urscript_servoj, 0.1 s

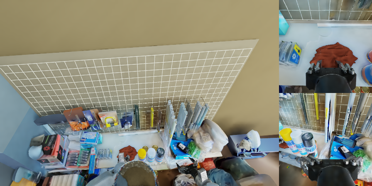R joints -110 77 72 137 17 -32 -39, 306 -323 198, 79 23 -56, 29 -96 1, 104. L joints 38 -52 32 -110 -80 18 -67, 448 114 16, 62 0 -78, 1 -100 0, 47. Camera -55 -17 1283, 70 -3 -71, -8 -100 -3
servoj([-1.9200, 1.3499, 1.2518, 2.3826, 0.2993, -0.5573, -0.6867]) # right
rq_move(0) # right
servoj([0.6603, -0.9109, 0.5621, -1.9223, -1.3975, 0.3213, -1.1774]) # left
rq_move(139) # left

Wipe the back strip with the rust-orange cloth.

servoj([0.6645, -0.9076, 0.5648, -1.9223, -1.3926, 0.3179, -1.1736]) # left
rq_move(249) # left
